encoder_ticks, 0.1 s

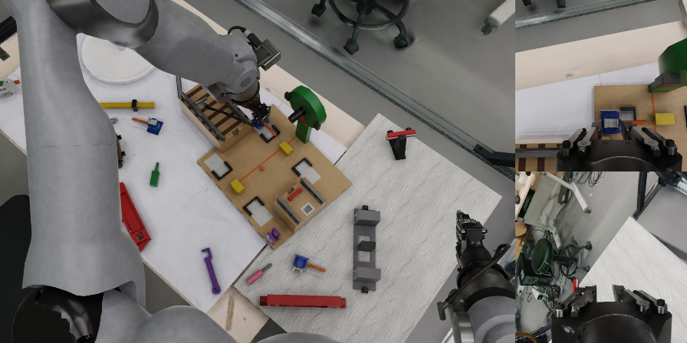R joints -51 68 16 123 113 -16 74, 517 -100 179, 68 33 -66, -43 -56 -71, 22. L joints 117 54 -34 -96 -135 16 -1, 497 366 61, 26 -4 -96, -18 -98 -1, 26. Camera 91 35 1016, 29 24 -93, 64 -77 0
1468,2820,2229,3444,3330,1863,2895,22,3376,2663,1660,960,510,2235,2035,26

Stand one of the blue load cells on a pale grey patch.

1468,2820,2229,3444,3330,1863,2895,22,3389,2664,1655,967,507,2229,2034,0
